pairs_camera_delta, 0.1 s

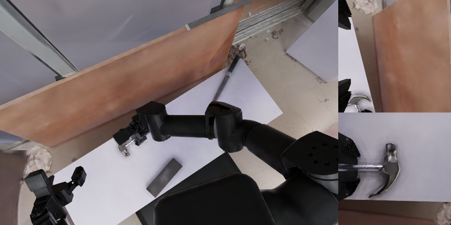R -162 123 1113, -29 42 86, -62 -76 17, 11. L -376 211 863, -19 -37 91, 95 -31 7, 82. Camera 1148, 0 -21 -98

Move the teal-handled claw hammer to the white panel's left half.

R: position x=-2 y=-1 z=-1 rotation rx=+0.2 ry=-0.6 rz=+0.1 grip=+31
